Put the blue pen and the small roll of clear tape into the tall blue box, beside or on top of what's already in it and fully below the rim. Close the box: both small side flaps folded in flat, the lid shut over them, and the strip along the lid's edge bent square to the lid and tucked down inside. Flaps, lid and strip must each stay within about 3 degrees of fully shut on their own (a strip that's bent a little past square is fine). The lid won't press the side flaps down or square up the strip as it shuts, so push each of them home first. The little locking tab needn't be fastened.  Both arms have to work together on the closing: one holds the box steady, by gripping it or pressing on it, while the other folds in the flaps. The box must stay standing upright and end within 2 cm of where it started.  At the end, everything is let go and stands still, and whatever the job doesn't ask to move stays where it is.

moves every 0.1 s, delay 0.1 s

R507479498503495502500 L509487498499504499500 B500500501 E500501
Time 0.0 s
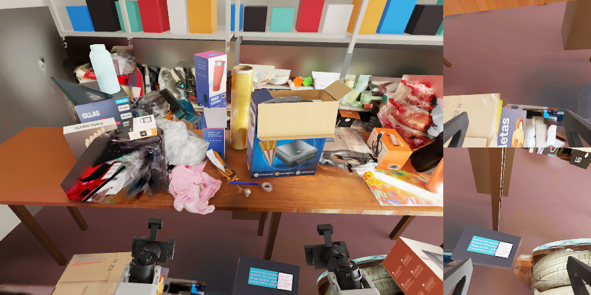C536 R587692359510562578599484500089e579658208 L438688362489560579599516501089e449658211 E500536

R517458497507491504500 L516472495498507498500
R529445496509490503500 L520462495498508498500
R536446496509492502500 L516462495498507499500
R527448495509490504500 L517463495498508498500
R522448495509489504500 L520464495498509497500
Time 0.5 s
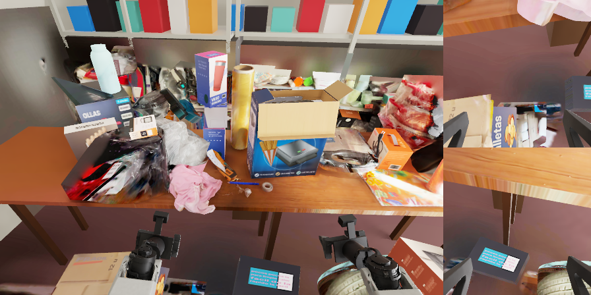C536 R594671358491553584599493515089e592655205 L447676359500564577598513489089e445657211 E500536

R523448495508490504500 L518462496498508498500
R524448496508490504500 L518460497499508498500
R526444496509491503500 L518460494497508498500
R518463498505495501500 L508469498498504500500e406457521
R518465498505495502500 L506466497497505501500e396455531
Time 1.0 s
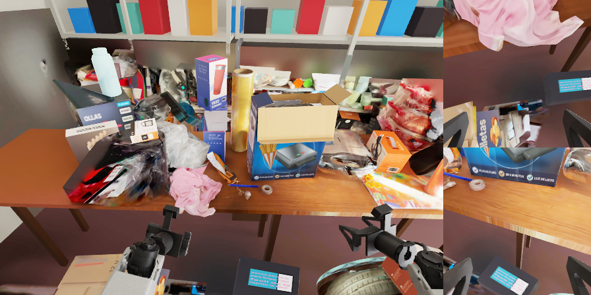C535 R605647360470539587594498533089e610648207 L461664360514565574597508475089e435653217 E500536

R515456497507491505500 L512460494496508500500e393447539
R523447497509490504500 L520452491495511500500e393438546
R530442498510491502500 L524445489495513499500e398432551
R525443498509490504500 L526440488494514500500e404427556
R523445498509490505500 L527437486494515500500e411423558
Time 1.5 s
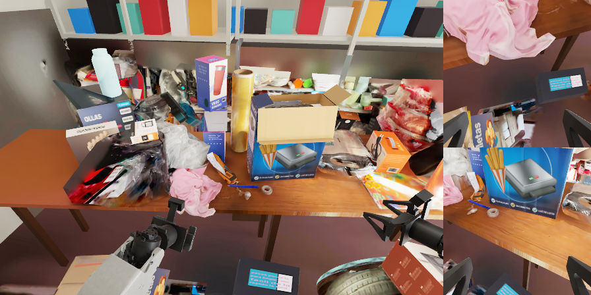C535 R612626357452524584587502550089e620643209 L468655360521567571594505467089e411643226 E500536

R524446498509491504500 L528434485494515499500e420421559
R525445498509491504500 L527432485494515499500e430420559
R524443498509491504500 L526431486494515500500e440421558
R517464501506495502500 L517444490496511500500e455437545
R510486503 L510458492497508501500e468452532
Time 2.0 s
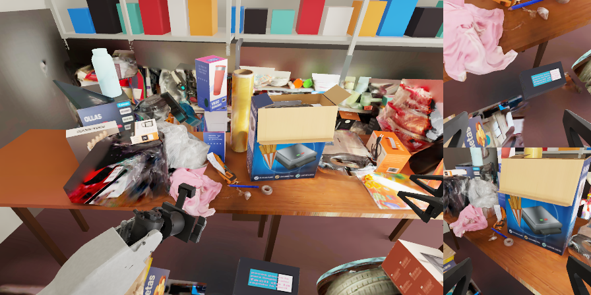C535 R621600355435508576576501565089e630638216 L478640356534570564588500453089e392626241 E500536

R503499502 L503470496498505501500e479466520
R502503501 L497480501e489481510
R504500500 L496489503
R504499500 L501496500
R504500501 L502497499
